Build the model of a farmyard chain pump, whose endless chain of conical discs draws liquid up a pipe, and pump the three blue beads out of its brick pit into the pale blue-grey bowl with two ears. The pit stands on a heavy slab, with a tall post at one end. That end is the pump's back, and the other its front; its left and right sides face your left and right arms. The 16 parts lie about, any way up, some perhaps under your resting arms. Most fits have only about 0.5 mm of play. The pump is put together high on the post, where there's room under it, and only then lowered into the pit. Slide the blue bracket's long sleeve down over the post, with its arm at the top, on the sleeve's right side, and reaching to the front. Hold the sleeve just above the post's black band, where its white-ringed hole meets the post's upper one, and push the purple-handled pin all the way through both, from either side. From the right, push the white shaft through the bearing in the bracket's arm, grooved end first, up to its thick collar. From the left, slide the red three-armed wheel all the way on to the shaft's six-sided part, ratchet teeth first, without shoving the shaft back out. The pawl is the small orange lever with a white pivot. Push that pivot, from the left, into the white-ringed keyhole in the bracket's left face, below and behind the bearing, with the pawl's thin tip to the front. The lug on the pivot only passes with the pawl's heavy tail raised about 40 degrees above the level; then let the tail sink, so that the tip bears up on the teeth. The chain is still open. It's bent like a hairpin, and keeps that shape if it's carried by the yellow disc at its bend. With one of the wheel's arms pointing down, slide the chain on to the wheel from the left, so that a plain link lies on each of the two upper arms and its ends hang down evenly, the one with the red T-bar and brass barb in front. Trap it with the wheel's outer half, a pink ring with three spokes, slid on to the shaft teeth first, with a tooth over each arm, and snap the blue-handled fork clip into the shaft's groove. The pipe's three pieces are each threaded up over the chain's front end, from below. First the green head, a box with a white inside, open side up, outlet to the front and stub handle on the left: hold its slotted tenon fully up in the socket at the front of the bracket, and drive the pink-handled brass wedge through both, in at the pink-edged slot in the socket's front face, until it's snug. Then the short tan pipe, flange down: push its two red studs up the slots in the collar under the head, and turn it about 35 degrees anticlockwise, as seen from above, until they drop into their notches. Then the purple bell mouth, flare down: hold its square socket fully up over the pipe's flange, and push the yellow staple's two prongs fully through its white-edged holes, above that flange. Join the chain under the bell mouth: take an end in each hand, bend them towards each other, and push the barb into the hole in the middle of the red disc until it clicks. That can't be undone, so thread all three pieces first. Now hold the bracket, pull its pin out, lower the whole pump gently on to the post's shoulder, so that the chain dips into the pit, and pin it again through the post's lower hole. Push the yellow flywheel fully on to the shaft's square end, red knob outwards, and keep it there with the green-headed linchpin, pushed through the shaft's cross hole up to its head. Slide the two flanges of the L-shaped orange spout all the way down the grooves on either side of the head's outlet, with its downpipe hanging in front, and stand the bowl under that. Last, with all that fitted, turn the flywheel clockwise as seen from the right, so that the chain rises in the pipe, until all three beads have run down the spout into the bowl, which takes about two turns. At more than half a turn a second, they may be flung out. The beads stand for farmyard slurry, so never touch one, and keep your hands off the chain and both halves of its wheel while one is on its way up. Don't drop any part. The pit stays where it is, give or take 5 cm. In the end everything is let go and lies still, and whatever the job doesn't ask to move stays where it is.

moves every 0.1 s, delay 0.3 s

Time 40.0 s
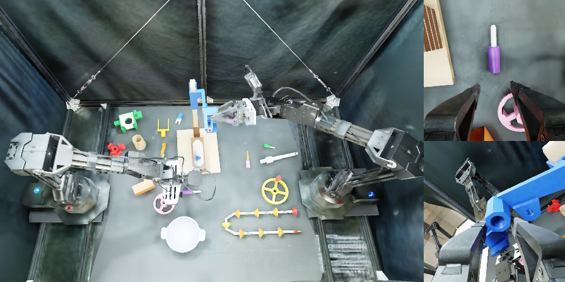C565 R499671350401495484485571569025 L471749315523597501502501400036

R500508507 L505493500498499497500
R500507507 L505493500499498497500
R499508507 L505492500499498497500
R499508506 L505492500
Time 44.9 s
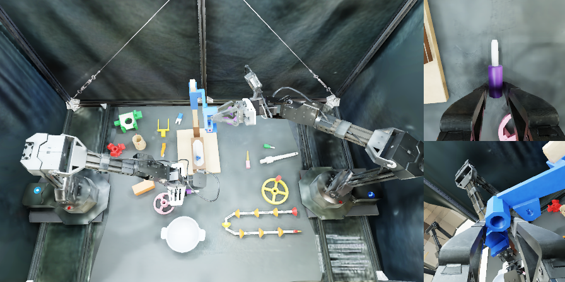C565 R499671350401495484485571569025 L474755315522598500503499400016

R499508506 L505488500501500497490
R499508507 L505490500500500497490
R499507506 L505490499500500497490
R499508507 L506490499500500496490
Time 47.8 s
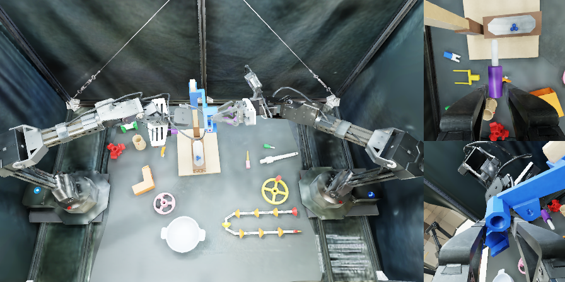C565 R499671350401495484485571569025 L463705356526595519506518402016

R499508507 L504478532503498502490
R500507506 L510492518
R500508507 L510500509
R499508506 L510505504
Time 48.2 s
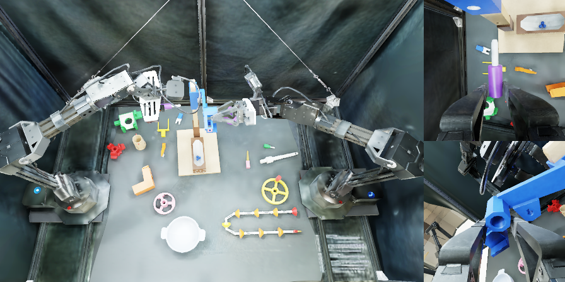C565 R499671350401495484485571569025 L459689370525593526509525404016

R499508506 L510506503
R499508506 L510506501
R499508506 L509505500
R499508507 L507505499
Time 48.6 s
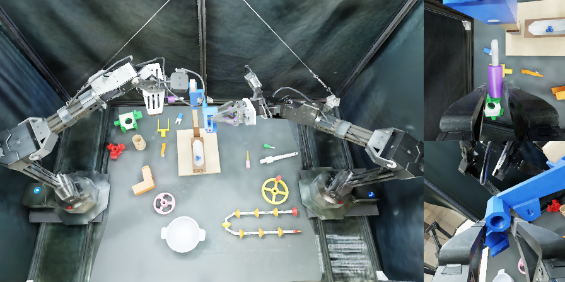C565 R499671350401495484485571569025 L462687374524593528509526404016

R499508507 L504506500
R500507507 L503506500
R500507507 L503506500
R500507507 L502506500
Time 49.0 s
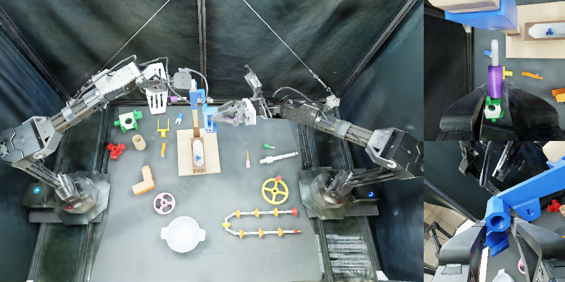C565 R499671350401495484485571569025 L464687374524593528509527404016

R500508507 L502504500
R499508507 L501502501
R499508506
R499508506
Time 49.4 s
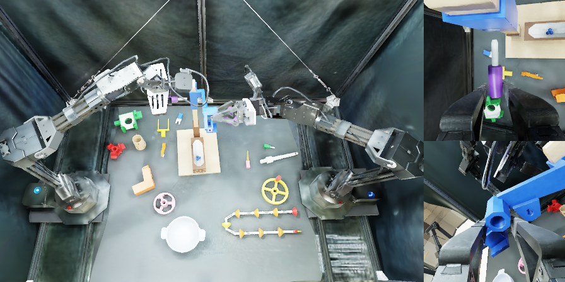C565 R499671350401495484485571569025 L464688374523593527509526404016

R500508507
R499508507
R499508507 L502501500499500501490
R500507507 L503502501
R500507506 L504502502
R500507506 L505500501
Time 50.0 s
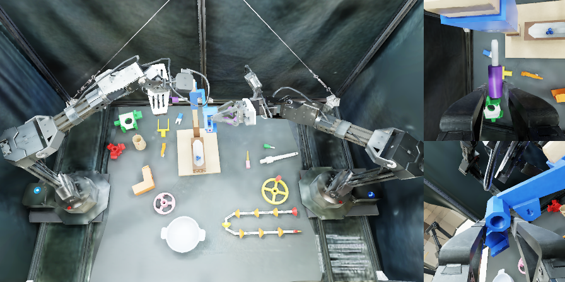C565 R499671350401495484485571569025 L464688374523593527509526404016

R499508506 L503500500
R500508507
R499508506
R500508507
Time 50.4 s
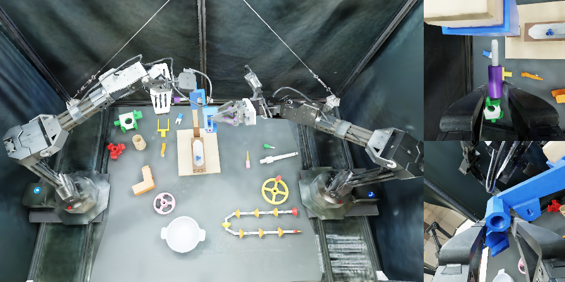C565 R499671350401495484485571569025 L466689375522594526508525404016

R499508507
R500508507
R500508507
R499508506
R499507507
R499508506
R500508507
R500507507
R499508507
R499508506
R500508507
R499508506
R499508506 L500500501500500501490
R499508506 L500500502
R500508507
R499508507
R499508507
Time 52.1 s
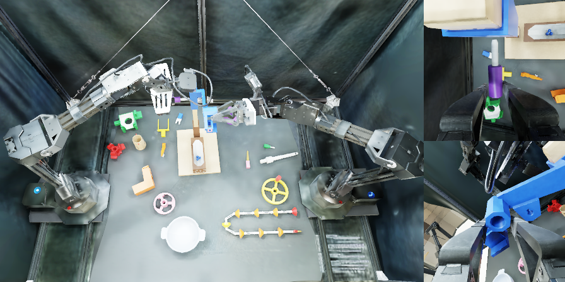C565 R499671350401495484485571569025 L466689375522594526508525404016

R499508507
R500507506
R500507506
R500508507
R500508507
R499508507
R500508507 L500498500
R499507507 L501498500
R499508506
R499508507
R499508507
R500507507
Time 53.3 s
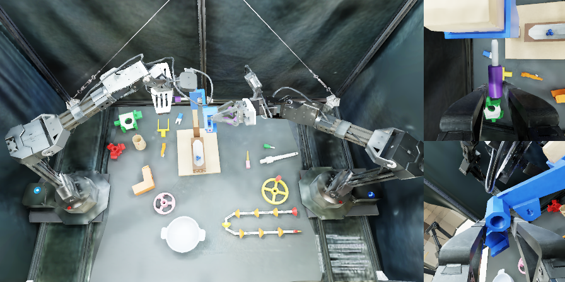C565 R499671350401495484485571569025 L466688375521594526508525404016

R500507506
R500507506
R499508507
R499507507
R499508506
R500507507
R500507507
R500508507
R499508506
R499507507 L500501499
R499507507 L500501499
R499508507
R500507507
R499507506
R500507506
R500507507 L500502499
R499508506 L500502499
R499507506
R500508507
R500508507
R499507506
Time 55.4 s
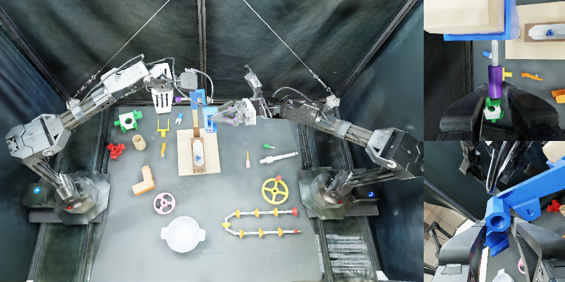C565 R499671350401495484485571569025 L467689375521594526508525404016

R499507506
R500507507
R499508506
R499508506 L501499499
R500508507 L502499499
R499508506 L503498500
R499508506 L503499501501500499490
R500508507 L505498502
R500508507 L505499502
R499507507 L506500501
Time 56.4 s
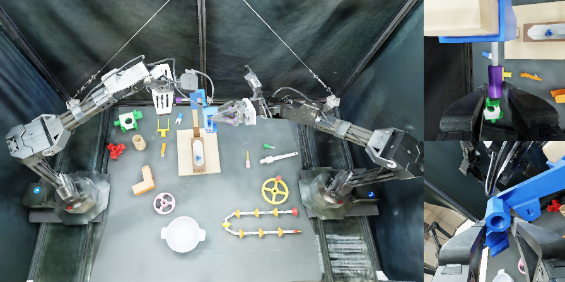C565 R499671350401495484485571569025 L467689375521594526508525404016

R500508507 L509499501
R499508507 L511499501
R500508507 L512499501
R500507506 L500500500500500500490
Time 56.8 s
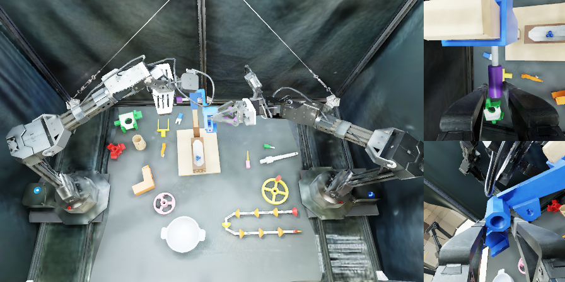C565 R499671350401495484485571569025 L468689375522594527508526404016

R499508507 L500500500500500500490
R500508507
R500508507
R499508506
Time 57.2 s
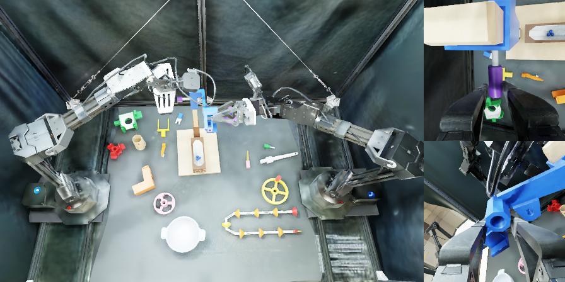C565 R499671350401495484485571569025 L468689375520594527508526404016

R500508507 L499500499
R499508506 L495500499
R499508507 L494500499
R500508507 L492499500
R500507507 L491499500500500498490
R499507506 L492498501
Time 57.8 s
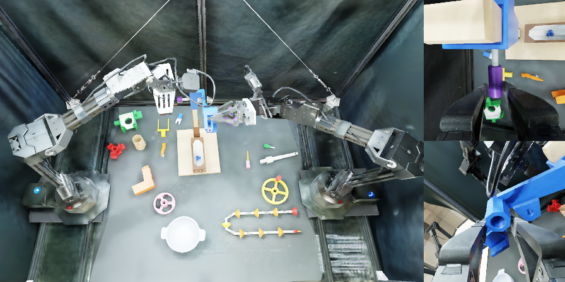C565 R499671350401495484485571569025 L468689375520594527508526404016

R499507507 L495497502
R499507506 L495497503
R500508507 L496497504
R499507507 L496497503
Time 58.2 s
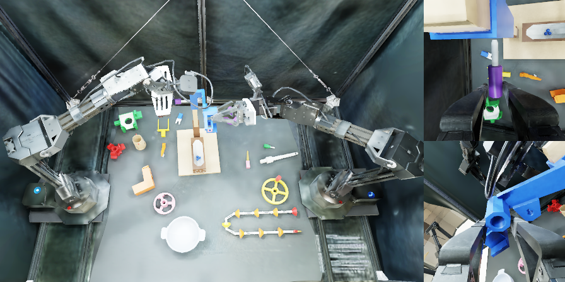C565 R499671350401495484485571569025 L466690374522594526507525403016

R499508507 L495496504
R499507507 L496497503
R500507507 L498498502
R500506507
R500508507
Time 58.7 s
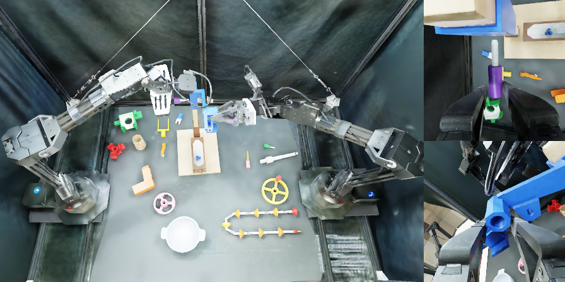C565 R499671350401495484485571569025 L466689374522594526508525404016

R499507507
R499508507
R499508506
R500507507
R500508507
R499508506
R499507507
R499506507
R500504507
R500503507
R499501506
R499501507
R500497507
R500494506
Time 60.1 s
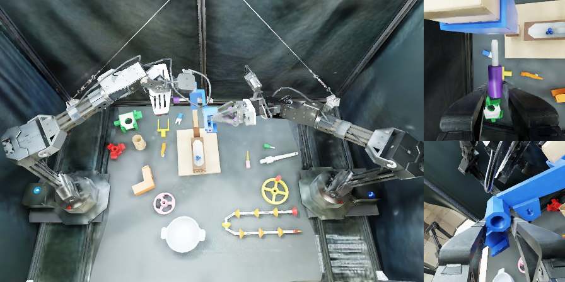C565 R499671350401495484486571568025 L465689375522594527508525404016

R500493507
R500492507
R500491507
R500490507
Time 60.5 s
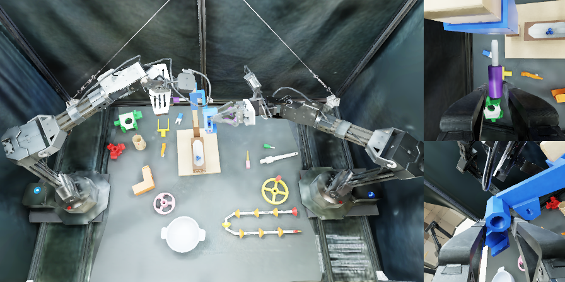C565 R499672350401497484487572568025 L465689375522594527508525404016

R500490507
R500491507
R500491507
R500491507
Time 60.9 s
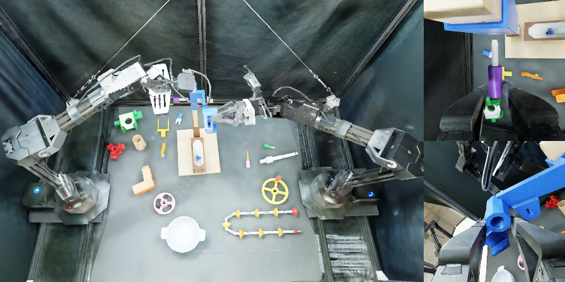C565 R499672350401498484488572568025 L465689375522594527508525404016

R500491507
R500491507
R500490507
R500491507
R500491507
R500490507
R500490507
R500490507
R500489507
R500490507
R500489507
R500489507
R500489507
R500489507
R500489507
R500489507
R500488507
R500488507
R500488507
R500488507
R500488507
R500489507
R500489507
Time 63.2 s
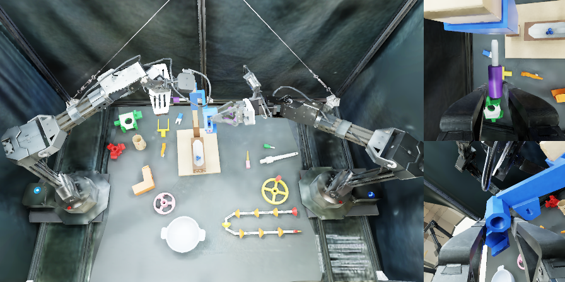C565 R499672350401499484488572568025 L465689375522594527508525404016

R500488506
R500488507
R500488506
R500488507
R500488507 L500502500500500501490
R500489507 L500504501499500502490
R500488507 L501504501
R500488507 L504502501
R500488507 L503501501
R500488507 L502501500
R500488507
R500488507 L501502500
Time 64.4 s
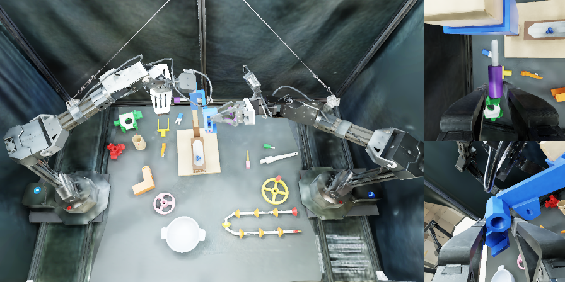C565 R499672350401499484488572568025 L466689375521594526508525403016

R500488507
R500488507
R500488507
R500488507
R500488507
R500488507 L501499499
R500489507 L501500499501499500490
R500488507
R500488507
R500489507 L501500498
R500488507
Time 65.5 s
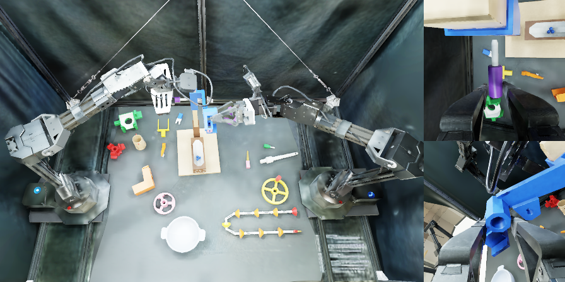C565 R499672350401499484488572568025 L466690375520594526508525404016

R500488507
R500488507
R500489507
R500488507
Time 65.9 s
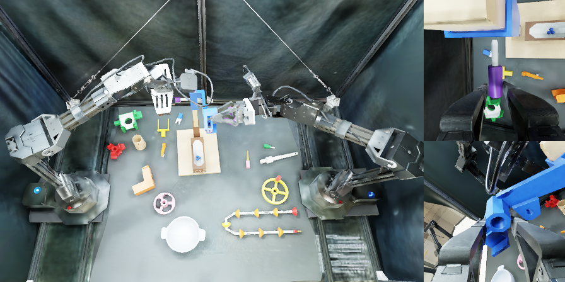C565 R499672350401499484488572568025 L466689375520594527509525404016

R500488507
R500488507
R500488507
R500488507
R500488507 L500499500
R500489507 L501498501
R500488507 L501498501
R500489507
R500489507 L501498500
R500488507 L501498500
R500488507 L501498500
R500488507 L501498501
R500488507
R500489507
R500488507
R500489507
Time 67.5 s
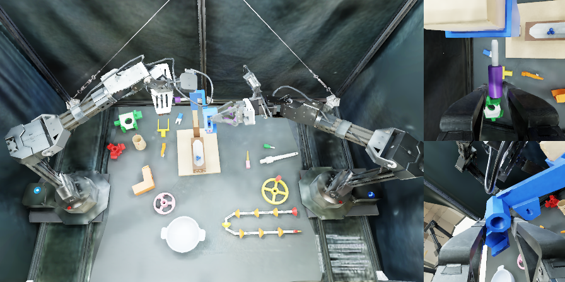C565 R499672350401499484488572568025 L466689375520594527509526404016

R500488507
R500489507
R500488507
R500489508
R500488507
R500488507 L501500500500501499490
R500489507 L502500500
R500488507 L503501500
R500489507 L504500500
R500488507 L504500500
R500488507 L504500500
R500488507 L506499500
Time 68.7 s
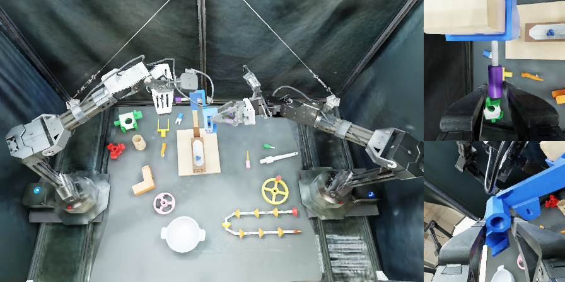C565 R499672350401499484488572568025 L467689375521594527509525404016

R500488507 L507499500
R500488507 L508499501
R500488507 L500500500500500500490
R500488507 L500500500
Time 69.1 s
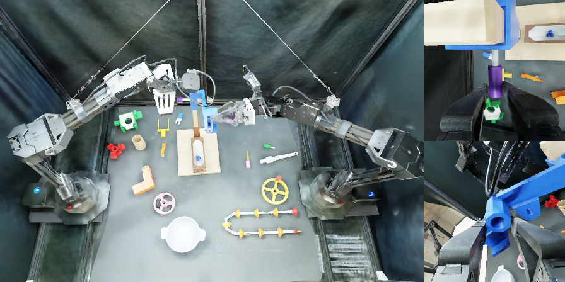C565 R499672350401499484488572568025 L468690375521594526508525404016

R500488507 L501499499
R500488507
R500488507 L497500499
R500488507 L494500498
R500488507 L493499499
R500488507 L491499499
R500488507 L489499499501500499490
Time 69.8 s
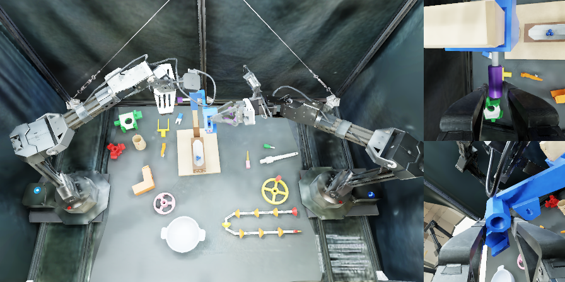C565 R499672350401499484488572568025 L468690375520595526508525403016

R500488507 L491498498
R500488507 L492496500
R500489507 L494497500
R500488507 L495497501
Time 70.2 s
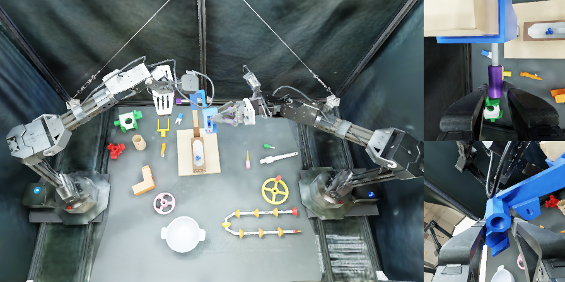C565 R499672350401499484488572568025 L467690375520595526508525403016

R500488507 L495497501
R500488507 L494497501
R500489507 L495497502
R500488507 L497499501
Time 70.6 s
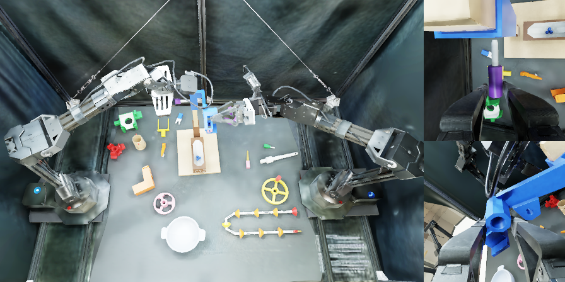C565 R499672350401499484488572568025 L466690374520594526508525404016

R500488507
R500489507
R500488507
R500488507
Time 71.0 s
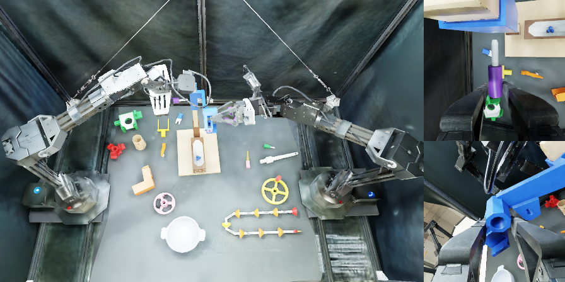C565 R499672350401499484488572568025 L465690375521594527508526404016

R500488507
R500489507
R500488507
R500489507
R500490507
R500492507
R500492507
R500492507
R500491507
R500491507
R500491507
R500491507
R500491507
R500491507
R500492507
R500491507
R500491507
R500493507
R500493506
R500493507
R500492507
R500492507
R500493506
R500492507
R500492507
R500492507
R500492507
R500493506
R500494507
R500493506
R500493507
R500493507
R500493507
R500494507
R500494507
R500494506
R500494506
R500494506
R500494507
